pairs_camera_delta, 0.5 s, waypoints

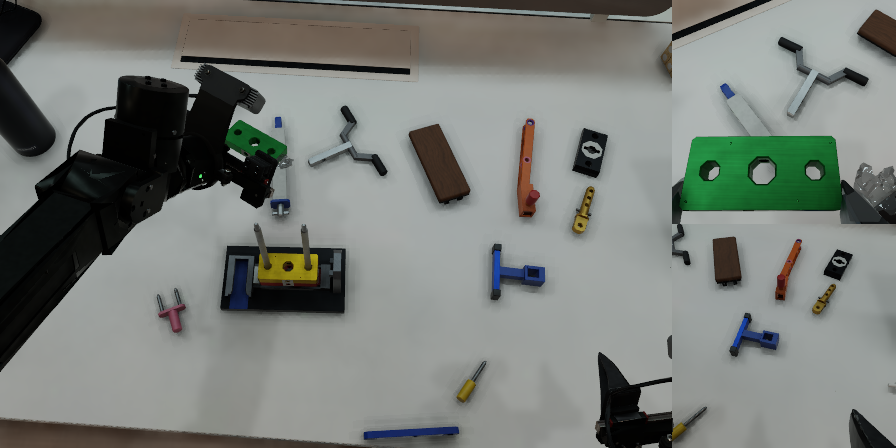R 294 127 555, -9 -50 86, 99 -11 4, 86. L -110 -90 723, 42 -24 87, 83 49 -26, 76. Camera 765, 0 -42 -91

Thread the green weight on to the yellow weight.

R: position x=+0 y=+0 z=+0 grip=+1 | L: position x=+46 y=+69 z=-131 rotation rx=-1.4 ry=-11.4 rz=-17.8 grip=-41
